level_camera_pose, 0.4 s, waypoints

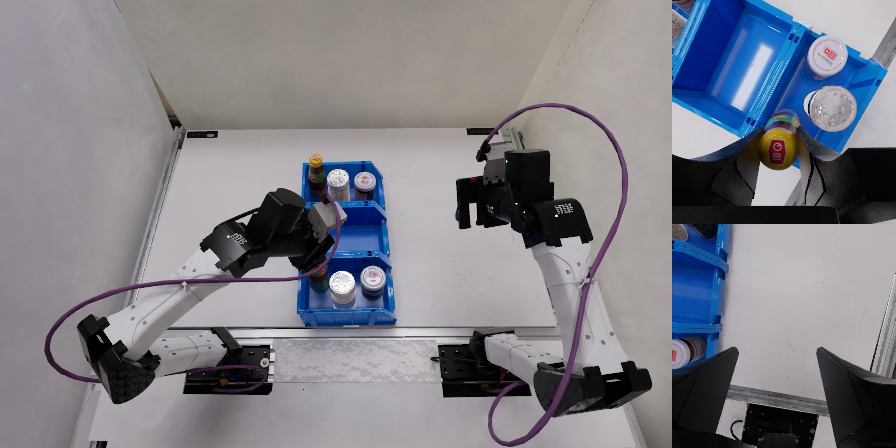R 286 678 431, -12 71 69, 99 0 17, 80. L -55 732 362, 62 70 36, 50 1 -87, 34. Camera 950, -2 86 51, 100 3 0
R571670358488571569599500517080 L486683341562570536550501413034

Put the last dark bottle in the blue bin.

R571671358488573568599500517079 L484690340560572535549501413000
